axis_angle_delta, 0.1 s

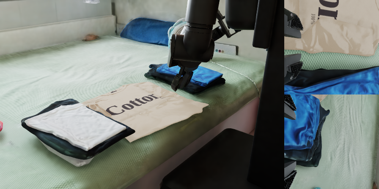R 377 -340 175, 79 21 -58, 26 -96 0, 82. L 289 -80 44, 37 -3 -93, -7 -100 0, 33. Camera -411 969 527, 61 -69 -38, -75 -66 -1

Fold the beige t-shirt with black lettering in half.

left position: 0.0 0.0 -0.4; rotation: 0.02 -0.81 -0.58 0.2; gripper: 3.2
